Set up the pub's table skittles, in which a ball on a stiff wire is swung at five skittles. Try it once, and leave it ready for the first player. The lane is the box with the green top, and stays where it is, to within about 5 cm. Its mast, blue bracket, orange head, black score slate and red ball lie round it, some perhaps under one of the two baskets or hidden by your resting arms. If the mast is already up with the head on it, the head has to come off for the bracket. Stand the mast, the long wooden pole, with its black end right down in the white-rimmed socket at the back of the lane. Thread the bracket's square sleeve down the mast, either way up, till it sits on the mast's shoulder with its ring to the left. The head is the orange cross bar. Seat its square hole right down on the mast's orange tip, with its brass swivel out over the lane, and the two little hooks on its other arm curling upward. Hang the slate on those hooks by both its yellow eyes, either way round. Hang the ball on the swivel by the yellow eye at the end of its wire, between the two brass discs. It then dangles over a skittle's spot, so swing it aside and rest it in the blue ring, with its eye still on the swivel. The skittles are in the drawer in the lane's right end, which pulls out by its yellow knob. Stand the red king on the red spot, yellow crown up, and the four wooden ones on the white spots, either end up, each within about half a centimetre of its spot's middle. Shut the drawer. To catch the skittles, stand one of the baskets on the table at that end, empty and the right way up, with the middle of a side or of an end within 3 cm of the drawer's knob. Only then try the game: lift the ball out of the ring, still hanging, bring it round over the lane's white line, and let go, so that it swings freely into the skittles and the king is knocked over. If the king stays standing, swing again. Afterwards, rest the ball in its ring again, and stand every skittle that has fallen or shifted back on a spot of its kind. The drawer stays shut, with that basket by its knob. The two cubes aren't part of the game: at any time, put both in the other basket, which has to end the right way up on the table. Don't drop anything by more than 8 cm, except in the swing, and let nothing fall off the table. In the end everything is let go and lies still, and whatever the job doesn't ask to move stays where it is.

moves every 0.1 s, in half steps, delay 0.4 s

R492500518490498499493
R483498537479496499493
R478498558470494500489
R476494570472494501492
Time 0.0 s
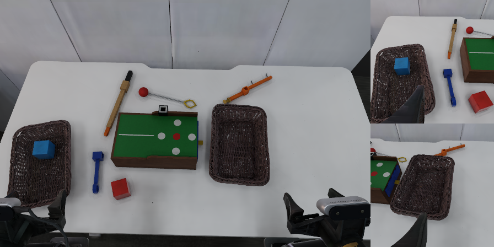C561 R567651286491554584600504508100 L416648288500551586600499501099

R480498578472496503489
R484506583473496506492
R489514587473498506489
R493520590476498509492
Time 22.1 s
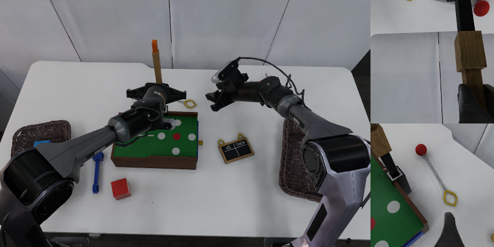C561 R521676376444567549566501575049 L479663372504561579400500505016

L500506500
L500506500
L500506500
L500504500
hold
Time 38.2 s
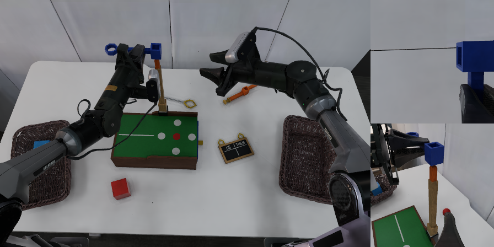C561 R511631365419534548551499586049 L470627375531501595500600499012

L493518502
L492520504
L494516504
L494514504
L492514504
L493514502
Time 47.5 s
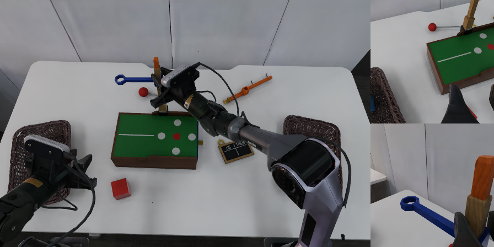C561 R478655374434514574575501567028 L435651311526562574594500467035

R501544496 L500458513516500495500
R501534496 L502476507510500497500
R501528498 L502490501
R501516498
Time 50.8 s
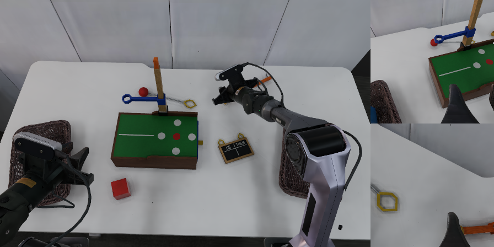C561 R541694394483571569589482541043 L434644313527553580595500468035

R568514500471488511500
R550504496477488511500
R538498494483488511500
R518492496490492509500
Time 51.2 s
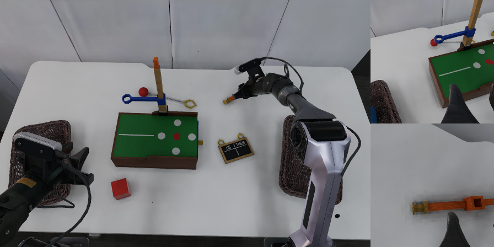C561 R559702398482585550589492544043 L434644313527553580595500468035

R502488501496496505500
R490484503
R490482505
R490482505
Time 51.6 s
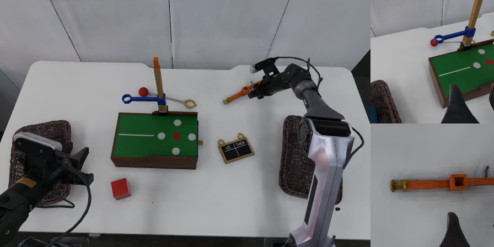C561 R569705396475589539587503548043 L434644313527553580595500468035

R489482507
R490486505
R492488504
R495492503
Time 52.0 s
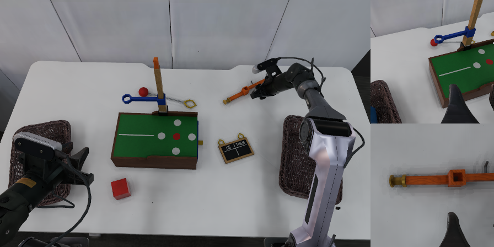C561 R569705396475589538587504549043 L434644313527553580595500468035

R499494502
R499494502
hold
hold
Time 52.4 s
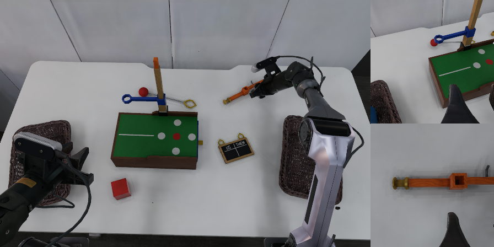C561 R568704397474589538587504550043 L434644313527553580595500468035

R493512508
R484526516
R480542523
R480552523
R485552520
R495536513
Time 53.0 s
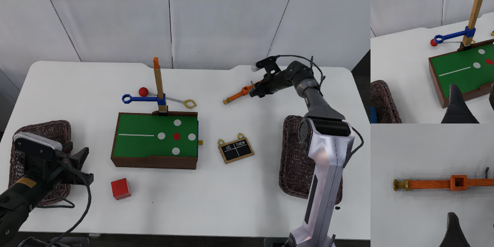C561 R567704398474588539587504550043 L434644313527553580595500468035

R498530512
R500528513
R500528513
R499528510
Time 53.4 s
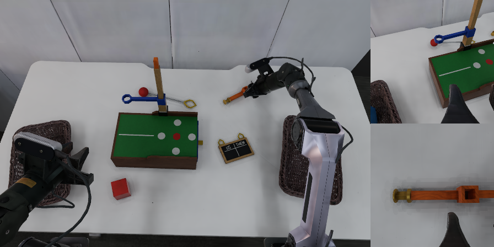C561 R563710400473589538587505550043 L434644313527553580595500468035

R499528508
R499528508
R501528509
R502524507
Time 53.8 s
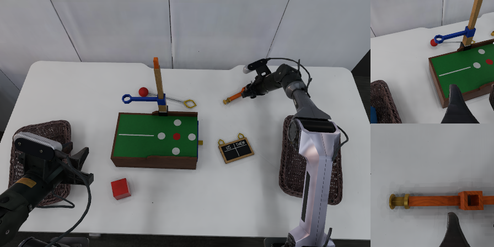C561 R562712402473588538587505549043 L434644313527553580595500468035

R503518505
R503514503
R504514501
R504514501
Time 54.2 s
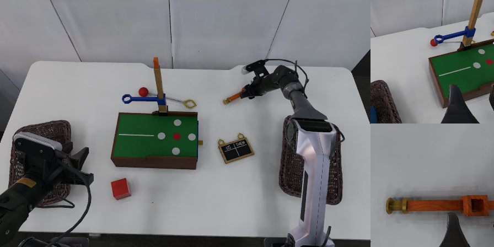C561 R561715403473588538587505549043 L434644313527553580595500468035

R506514502501498498460
R504514501501498498460
R503514497498498499471
R501512496498500499479
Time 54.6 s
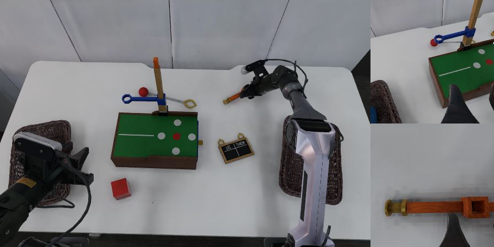C561 R561715403473588539587505549043 L434644313527553580595500468035

R501512496498500499479
R501512496498500499479
R501510496
R501510496
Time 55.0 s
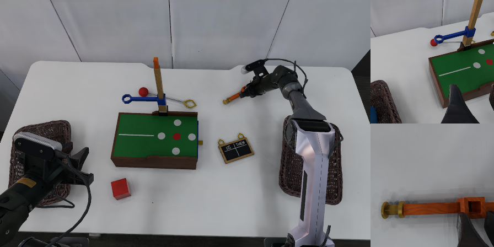C561 R562715404474588540587504549022 L434644313527553580595500468035

R501510496
R501508496
R501508496
R501508496
R501508496
R501508496
R501506496
R501506496
R501506496
R501506496
R501506496
R499506496
R499506496
R499506496
R499480496
R500452494
R475424485
R453394478497500497490
R413370470501502496490
R382356468510506497490
R371356458514506496490
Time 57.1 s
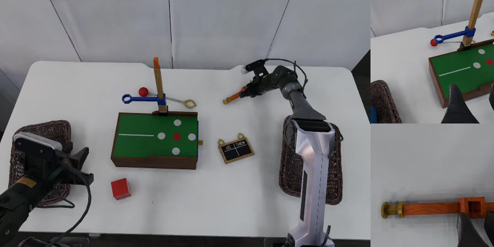C561 R562715403474589538587504549022 L434644313527553580595500468035

R373362452518506498490
R382368443519506500490
R390368437520506503490
R391382429521506505490
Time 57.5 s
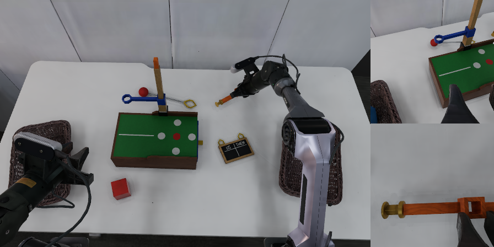C561 R546703394479592534587502550022 L434644313527553580595500468035

R387394422520506509490
R382426418514508513490
R373458402506504515490
R380474404503506516490
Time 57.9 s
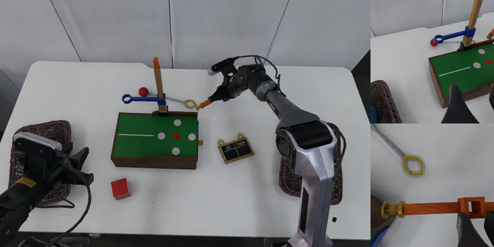C561 R528690382482591538587497550022 L434644313527553580595500468035

R391474410504506518490
R406472422506506519490
R416482425504506518490
R445494458505506516490
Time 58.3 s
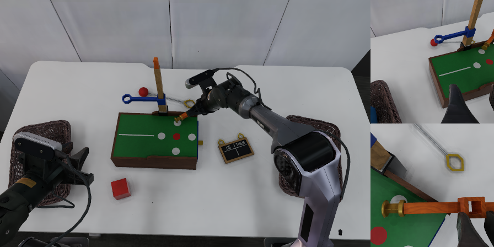C561 R509689365481590538587498549022 L434644313527553580595500468035

R466502488508506513490
R480496508509504511490
R489500509506504508490
R492498504
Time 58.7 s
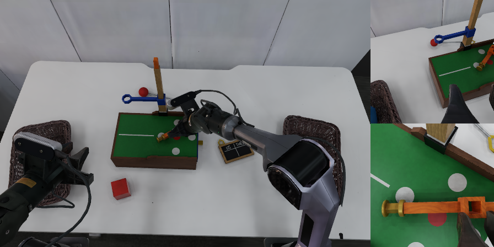C561 R497694350477590537588503547022 L434644313527553580595500468035

R494498500
R496498499
R496498499
R496498499499502502525
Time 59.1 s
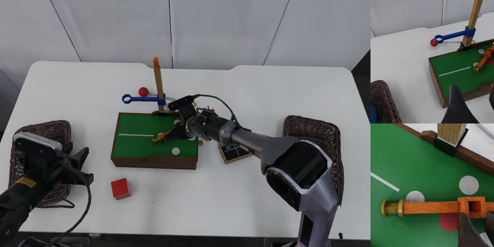C561 R495695352474588541588504547022 L434644313527553580595500468035

R496498499499504502525
R496498499499504502519
R494480504
R491470508504500506500
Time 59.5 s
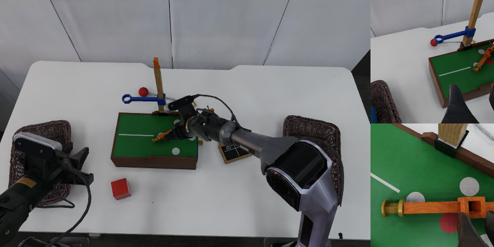C561 R495695352474587541588504547026 L434644313527553580595500468035

R493472508505500504500
R493476508
R496482507
R497490503
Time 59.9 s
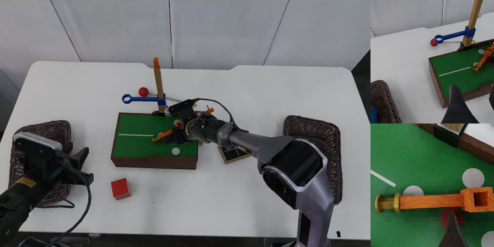C561 R496698350475589539589505546045 L434644313527553580595500468035

hold
hold
hold
hold
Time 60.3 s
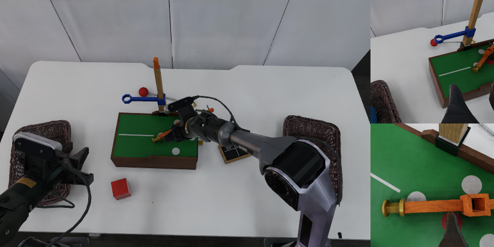C561 R495696351474588541589505546045 L434644313527553580595500468035

R506480489 L498496525504498506500
R513462481 L495494547508496509500
R523438470502500501500 L498492580514496515500
R532428460 L503490602517496518500
R547416455506500502500 L516498620520504522500
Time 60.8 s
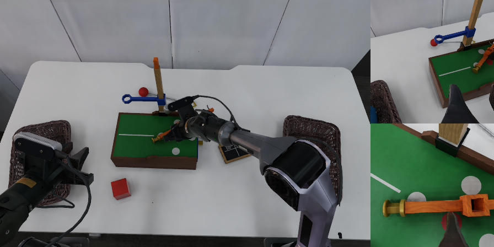C561 R495695351474588541589505546045 L434644313527553581595501468035

R557408452511500504500 L531508627520510522500
R566406449515500505500 L552526619517522518500
R574408449518502504500 L568540610514528515500
R580416445520502503500 L581560591507536511505
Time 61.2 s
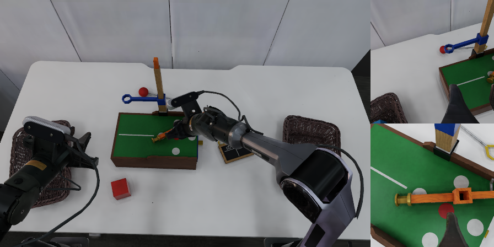C561 R499680347473586544589505545045 L435643328520550585594513470035

R586422440520502503500 L589570575504540506505
R590432435520504503500 L595586549496544501500
R593440432521504505500 L597596533491546497500
R593452430521506505500 L591600512484546492500
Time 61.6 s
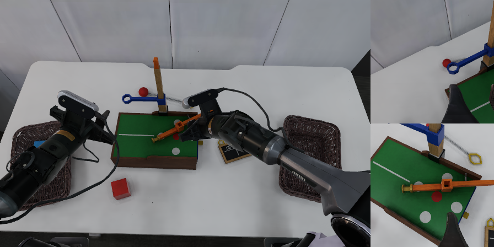C561 R509662338469579553589505546045 L445651346527547584587525458036

R591462430521506505500 L588604496480546489500
R588476435520508505500 L576598481479542488500
R582486439520506505500 L564590473477536488500
R571498448516506501500 L551576469479530488500
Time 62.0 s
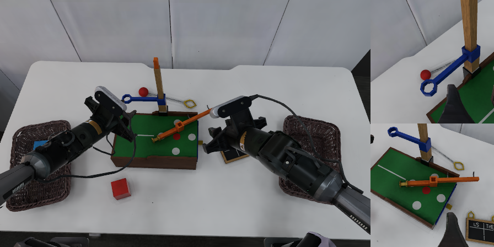C561 R521650328466570562589503545045 L459664353545550574575524438039

R562506454515506501500 L540566469478526490500
R550512466511506499500 L529552472482520492500
R541514472509504499500 L521542475484516492500
R525510483 L511526485489508494500
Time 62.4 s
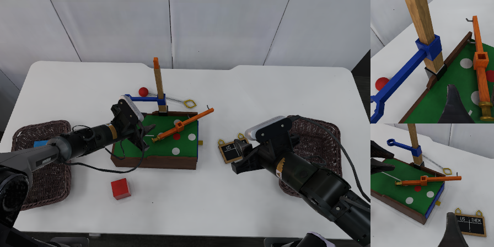C561 R536643316464559573590502543045 L473682349564556552557511418039

R511514493 L504514493495502496500
R504514499 L498506499
R504512501 L497504501
R503512503 L497504501
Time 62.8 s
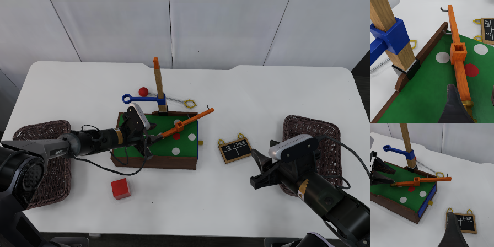C561 R543642310465552578591502540045 L477689345571558540548502412039

R501512503 L498504499
R501510503 L498504499
R499506502 L497504501
L496504499
L498504499
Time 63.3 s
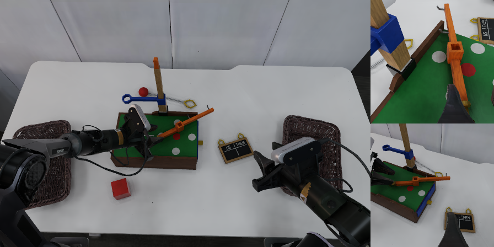C561 R544643310465552578592501540045 L477689344572557540548501412039

hold
hold
hold
hold
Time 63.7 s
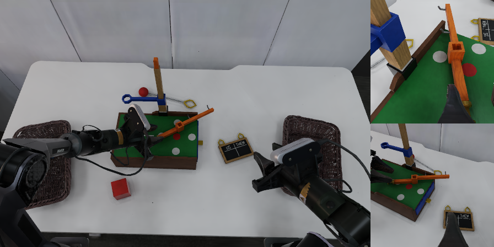C561 R544644310466553578592500540045 L477689345572557540549501413039

hold
L515510507
L528518516
L537522527
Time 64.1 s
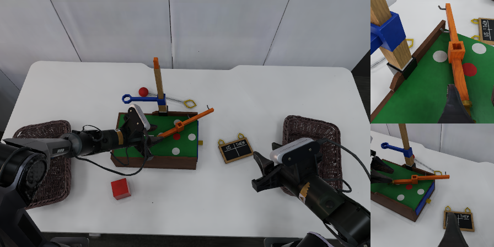C561 R544644310466553578592500540045 L477690345572557540549500413039

L542520531
L537518529
L525510521
L520508517
L520506515
